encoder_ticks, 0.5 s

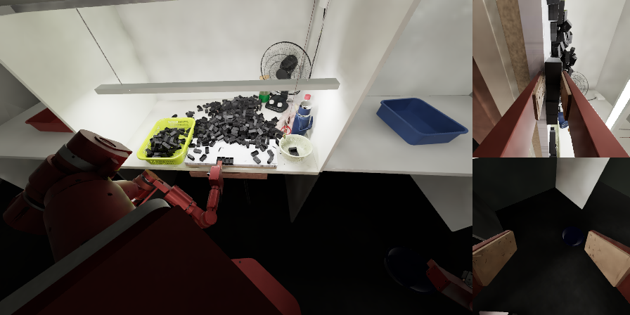R joints 118 -77 -86 -77 19 52 -10, 592 -396 -26, 76 2 -65, 3 -100 0, 74. L joints 61 59 6 -78 47 107 136, 423 499 8, 80 60 0, 1 0 100, 15. Base. Head 42 50. Camera 110 51 663, 46 47 -75, 66 -74 -6
3389,1175,1066,1168,2259,2639,1935,74,2746,2715,2113,1158,2579,3267,3596,15,0,0,2048,2526,2617

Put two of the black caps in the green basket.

3389,1175,1066,1168,2259,2639,1935,74,2744,2711,2075,1093,2557,3295,3622,0,0,0,2048,2525,2616
